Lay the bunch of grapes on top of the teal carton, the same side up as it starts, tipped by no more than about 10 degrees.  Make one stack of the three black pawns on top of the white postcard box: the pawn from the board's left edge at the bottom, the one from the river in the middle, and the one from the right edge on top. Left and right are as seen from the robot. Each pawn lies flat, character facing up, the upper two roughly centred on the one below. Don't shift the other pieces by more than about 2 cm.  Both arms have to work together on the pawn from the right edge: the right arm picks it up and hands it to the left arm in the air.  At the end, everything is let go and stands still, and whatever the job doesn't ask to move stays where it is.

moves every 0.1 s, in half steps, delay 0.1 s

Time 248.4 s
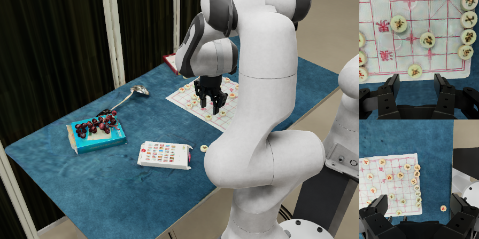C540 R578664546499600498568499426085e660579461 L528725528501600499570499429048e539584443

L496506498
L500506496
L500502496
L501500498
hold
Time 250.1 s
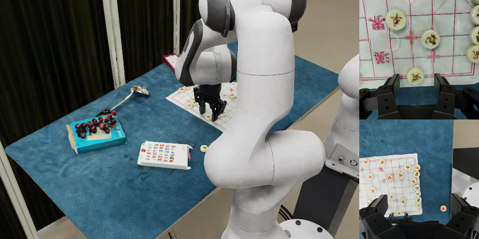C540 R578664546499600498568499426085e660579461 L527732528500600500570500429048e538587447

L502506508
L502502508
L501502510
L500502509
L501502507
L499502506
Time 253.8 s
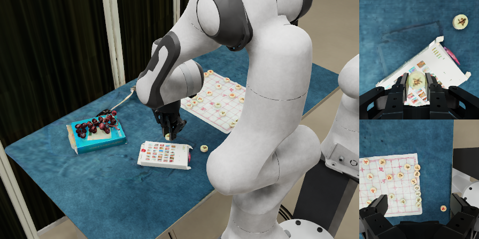C540 R578664546499600498568499426085e660579461 L492720487501600497572498431022e534575419

L482550465506506501490
L492550485506506501490
L497550496504506500490
L497538501504504500490
L498526504504504500490
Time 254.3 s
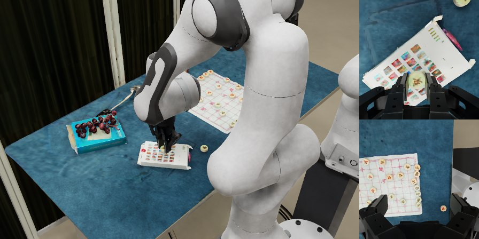C540 R578664546499600498568499426085e660579461 L489726480500600498571498430022e531576421

L497514505506504501490
L498508508506504501490
L498506508507504499490
L499506506505504498490
L501506503
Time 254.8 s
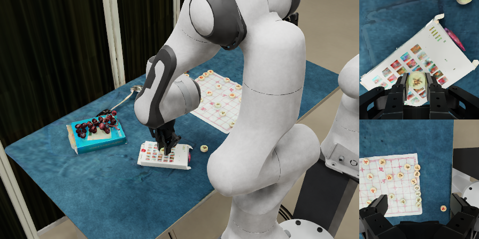C540 R578664546499600498568499426085e660579461 L489728481500600499571499430022e530576423

L500506500
L498504499
hold
hold
hold
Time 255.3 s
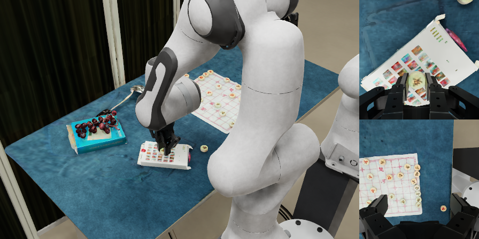C540 R578664546499600498568499426085e660579461 L489729481501600500570500429022e530577424

hold
hold
L503498499500500500518
L503498499500500500518
L503498499500500500518
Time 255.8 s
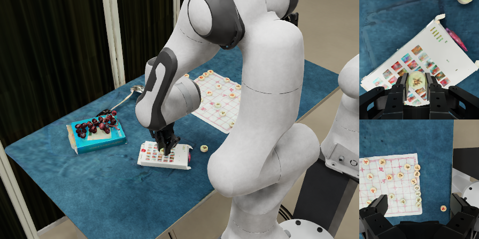C540 R578664546499600498568499426085e660579461 L489729481501600500570500429029e530577424

L501498498500500500510
L502476501500498500507
L504454502500498500505
L522432526
L542416548
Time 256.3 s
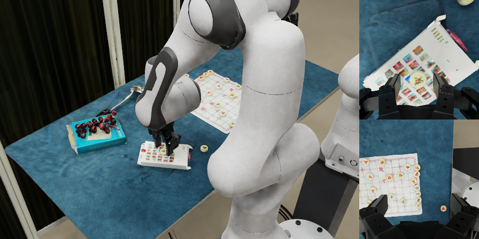C540 R578664546499600498568499426085e660579461 L489727482501600501570500429045e531576423

L571428587
L591448613
L603472629
L605492634495498502500
L599504636492498502500
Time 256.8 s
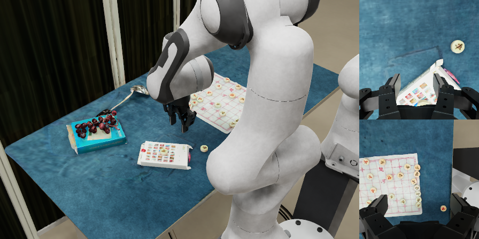C540 R578664546499600498568499426085e660579461 L503717499501600504569502428045e536575420

L594510637492496502500
L590514640490496501500
L586514643492496502500
L585514644491496504500
L585514646491496504500
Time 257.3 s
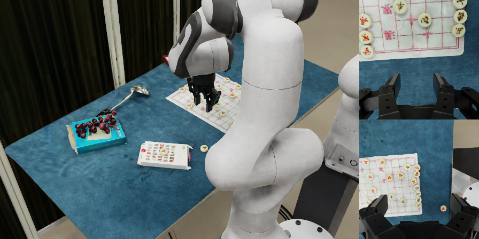C540 R578664546499600498568499426085e660579461 L523716524502600504569501427045e538579433

L576526632491496504500
L565540619493494505500
L536556581493494505500
L512566550492494507500
L496552525492496507500
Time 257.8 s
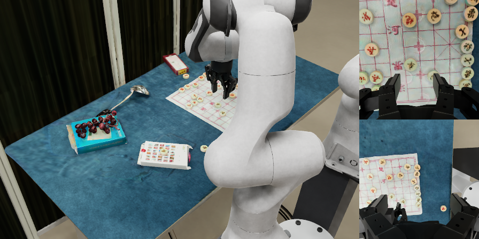C540 R578664546499600498568499426085e660579461 L539720544503600503569500428045e540587447

L487532516493496508500
L488512514496496507500
L486500513498496508500
L487496511498496508500
L486498508498496508500
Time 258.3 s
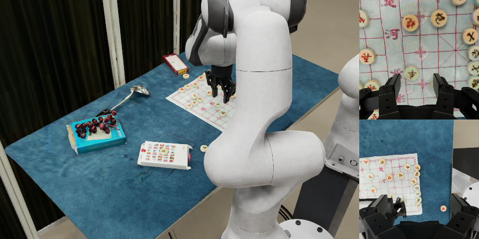C540 R578664546499600498568499426085e660579461 L539726545503600501569499428045e540591452

L488500505497498505500
L493502501
L496504498
hold
hold
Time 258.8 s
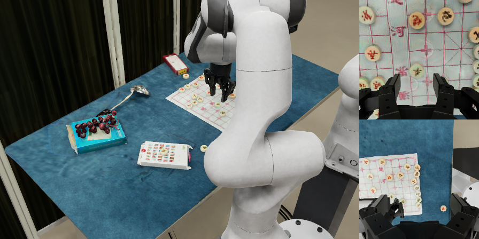C540 R578664546499600498568499426085e660579461 L537725546501600500570500429045e540591452

hold
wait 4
L500510500
L502522501
L501528503
L500532504
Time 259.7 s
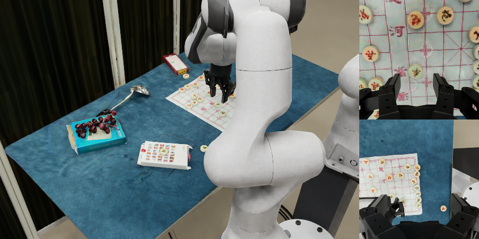C540 R578664546499600498568499426085e660579461 L537727546500600499570499429045e540592453

L501526507
L500524509
L501522512
L501522512506500501500
L501524512506500501500
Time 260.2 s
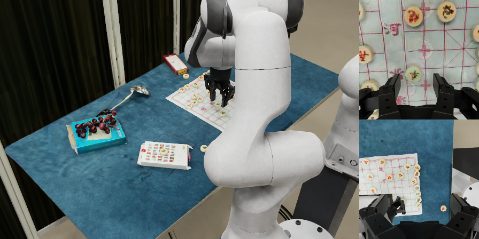C540 R578664546499600498568499426085e660579461 L537731545501600498570498429045e540594455

L501520512
L501514512
L501508512
L499504511
L499504511
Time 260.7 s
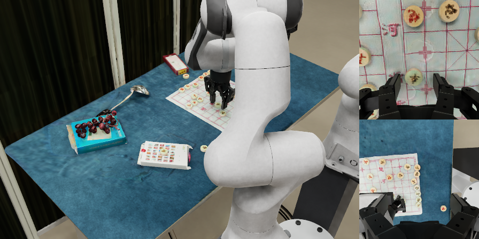C540 R578664546499600498568499426085e660579461 L538733545500600498570498429045e540595457

L501504507
L501504503
hold
hold
hold
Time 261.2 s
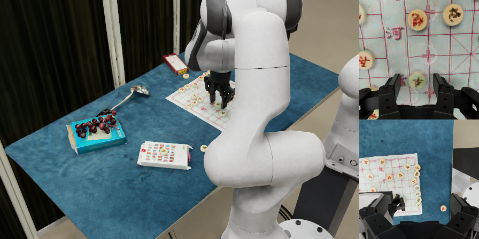C540 R578664546499600498568499426085e660579461 L538733547500600500570500429045e540596457

hold
L499498497500500500460
L499500497500500500460
L499500497500500500460
L499500497500500500468
